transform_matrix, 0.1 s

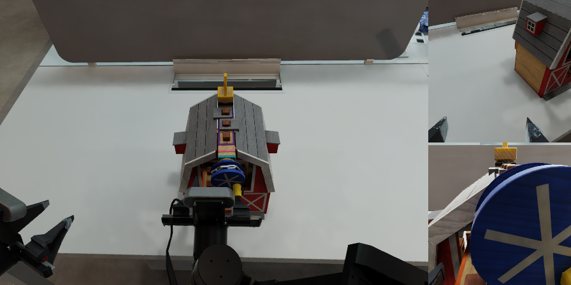R 324 26 193, 100 -1 8, -1 -100 -2, 59. L 245 296 217, 84 -45 -30, -47 -88 0, 59. Camera -1 -1 701, 64 4 -77, 2 -100 -3
right matrix: -0.084 -0.010 0.996 0.324 -0.015 -1.000 -0.011 0.026 0.996 -0.016 0.084 0.193; gripper: 0.059
left matrix: 0.266 -0.474 0.839 0.245 -0.143 -0.881 -0.452 0.296 0.953 0.000 -0.302 0.217; gripper: 0.059

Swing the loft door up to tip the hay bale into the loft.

right matrix: -0.083 0.005 0.997 0.302 -0.014 -1.000 0.004 0.029 0.996 -0.014 0.083 0.193; gripper: 0.060
left matrix: 0.268 -0.474 0.839 0.245 -0.143 -0.880 -0.452 0.296 0.953 0.001 -0.303 0.216; gripper: 0.060
